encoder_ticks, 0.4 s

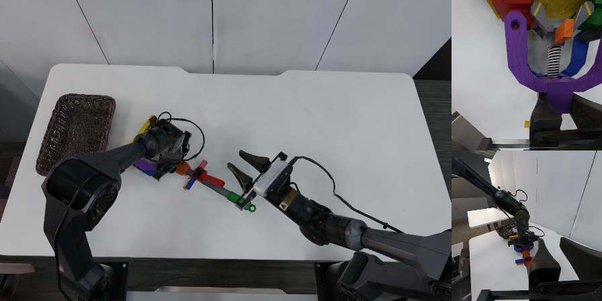R joints 50 78 -20 4 -49 -6, 247 -34 272, 67 74 -9, 74 -67 0, 35. L joints -30 113 -67 9 45 -94, 326 148 66, 8 7 -99, 85 -52 3, 36. Camera -9 15 903, 41 -3 -91, -1 -100 3
2614,2931,1822,2096,1494,1979,35,1710,3337,1284,2150,2562,977,36

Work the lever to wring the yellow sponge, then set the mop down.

2614,2932,1823,2096,1494,1979,35,1708,3346,1286,2150,2564,980,0
